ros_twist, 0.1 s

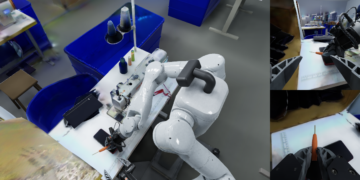R 299 308 58, 38 56 -73, 88 -46 10, 15. L 191 381 140, 94 -17 -29, -18 -98 0, 78. Camera -29 470 1091, 34 -47 -82, -82 -57 -1

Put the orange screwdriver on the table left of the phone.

right_twist: {linear: {x: 0.067, y: 0.131, z: -0.096}, angular: {x: 0.09, y: -0.07, z: 0.06}}
right_gripper: {position: 0.000}
left_twist: {linear: {x: 0.000, y: 0.000, z: 0.000}, angular: {x: 0.00, y: 0.00, z: 0.00}}
left_gripper: {position: 0.079}
